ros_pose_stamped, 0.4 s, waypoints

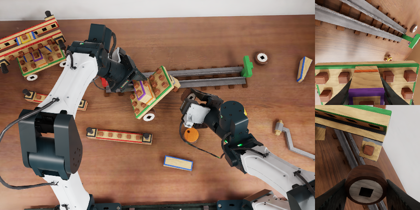R 334 -76 147, 76 54 -36, 62 -43 66, 51. L 392 81 154, 5 -65 -76, 42 -68 60, 31. Camera 31 29 898, 35 0 -94, -3 -100 -1
right_pose: {position: {x: 0.3339, y: -0.0757, z: 0.1473}, orientation: {x: 0.629, y: 0.533, z: 0.564, w: 0.047}}
right_gripper: {position: 0.0509}
left_pose: {position: {x: 0.3922, y: 0.0809, z: 0.1539}, orientation: {x: 0.915, y: 0.210, z: -0.053, w: 0.340}}
left_gripper: {position: 0.0312}

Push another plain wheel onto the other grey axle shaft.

right_pose: {position: {x: 0.3371, y: -0.0729, z: 0.1569}, orientation: {x: 0.624, y: 0.529, z: 0.573, w: 0.043}}
right_gripper: {position: 0.0100}
left_gripper: {position: 0.0000}
